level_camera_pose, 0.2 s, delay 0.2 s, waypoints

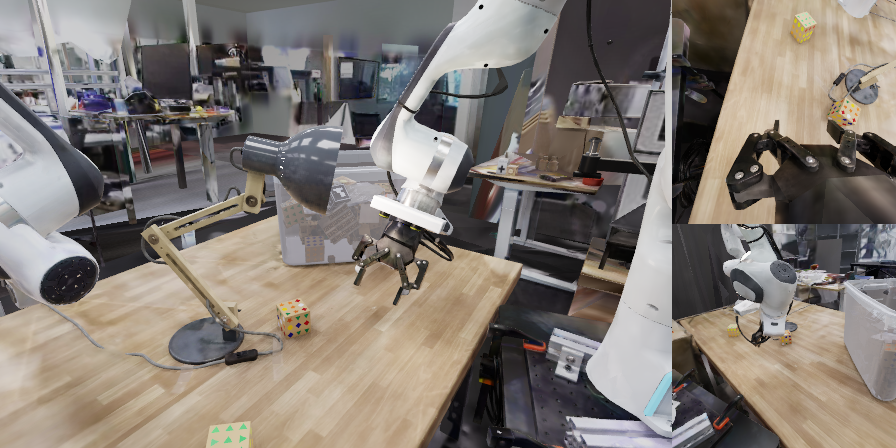R 81 392 648, -42 82 -39, -85 -21 48, 83. Camera 505, 0 35 94, 100 -1 0
R520598412458582461415479548083

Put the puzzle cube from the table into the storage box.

R510603419437563454432484571082
